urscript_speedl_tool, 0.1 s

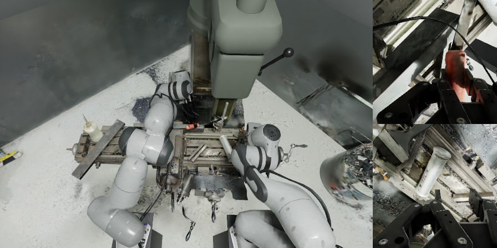R 291 1001 447, -9 97 23, -75 9 -66, 43. L 51 1097 645, 24 83 -50, 68 -51 -52, 26. Camera 1263, 0 86 51, 100 -1 0

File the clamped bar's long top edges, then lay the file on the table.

speedl(in_tool([0.000, 0.000, 0.000, 0.00, 0.00, 0.00]), a=5) # right
rq_move(128) # right
speedl(in_tool([-0.033, 0.008, -0.055, 0.00, 0.00, 0.00]), a=5) # left
rq_move(255) # left
